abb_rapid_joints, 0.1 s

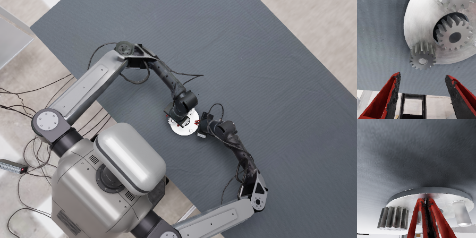R joints 14 148 -75 -8 -63 134, 354 -70 21, -20 40 -89, -90 -44 0, 0. L joints -21 170 -75 4 88 -99, 285 8 74, -32 -2 -95, 8 -100 0, 55. Camera 267 -36 1303, 3 3 -100, 71 -70 1
T_ROB_R: MoveAbsJ [13.9,148.3,-75.5,-8.4,-62.9,133.7], vmax, fine, tool0;
T_ROB_R: g_MoveTo 0.0;
T_ROB_L: MoveAbsJ [-20.7,170.1,-75.4,4.0,88.4,-98.9], vmax, fine, tool0;
T_ROB_L: g_MoveTo 55.3;

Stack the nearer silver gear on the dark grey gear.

T_ROB_R: MoveAbsJ [13.1,148.5,-75.9,-8.9,-62.9,133.5], vmax, fine, tool0;
T_ROB_L: MoveAbsJ [-20.2,170.4,-75.9,4.8,88.7,-98.8], vmax, fine, tool0;
T_ROB_L: g_MoveTo 56.3;
